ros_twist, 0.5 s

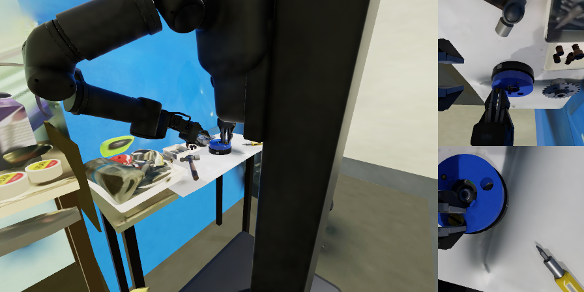R 206 -213 67, 0 -1 -100, -97 -26 0, 18. L 182 -35 118, -3 -82 -57, -2 -57 82, 29. Camera -402 537 393, 62 -70 -35, -75 -66 0

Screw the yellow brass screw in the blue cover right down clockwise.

right_twist: {linear: {x: 0.000, y: 0.001, z: -0.003}, angular: {x: 0.00, y: 0.01, z: -2.08}}
right_gripper: {position: 0.014}
left_twist: {linear: {x: 0.000, y: 0.000, z: 0.000}, angular: {x: 0.00, y: 0.00, z: 0.00}}
left_gripper: {position: 0.030}
